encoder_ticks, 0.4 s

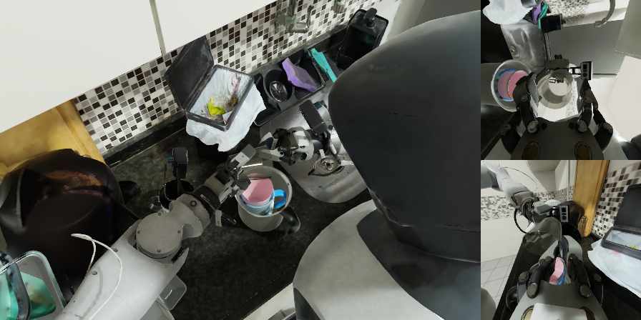R joints 1 -26 -24 -118 -23 -14 -33, 369 -26 382, 30 94 16, 95 -29 -5, 5. L joints 155 28 -142 -124 -74 -19 -11, 359 18 393, 26 -95 -15, -5 -17 98, 80. Camera 22 272 1107, 42 -30 -86, -58 -81 0
2055,1753,1779,707,1791,1884,1675,5,3816,2363,436,637,1205,1831,1917,80

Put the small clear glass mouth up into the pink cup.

2055,1753,1779,707,1792,1884,1673,0,3798,2298,449,624,1217,1841,1868,82
